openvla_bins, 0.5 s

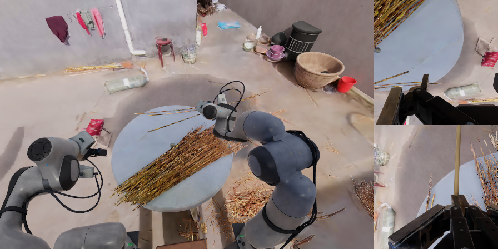R 171 -97 1181, 17 -11 98, 33 94 5, 6. L -446 142 847, -3 20 98, -100 2 -4, 88. Camera 1132, -2 -65 -76

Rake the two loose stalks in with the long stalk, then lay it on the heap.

121 84 143 152 141 118 0 128 128 128 128 128 128 255
